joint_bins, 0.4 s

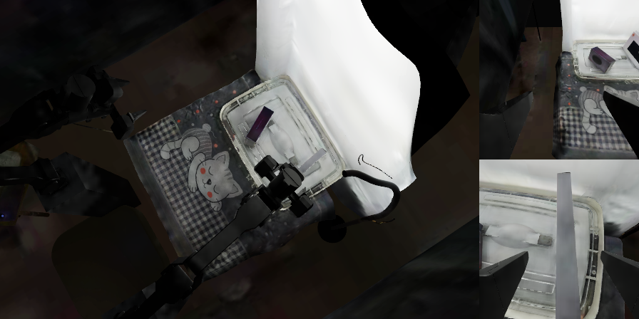R joints 10 142 131 -39 0 1, 624 -136 104, 64 12 -76, 17 -99 -1, 86. L joints -1 70 74 -43 0 0, 358 245 277, 77 -1 -64, -1 -100 0, 85. Camera 413 -182 1284, 9 14 -99, 85 -52 0

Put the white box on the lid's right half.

128 90 117 101 128 128 255 128 128 128 128 128 128 254
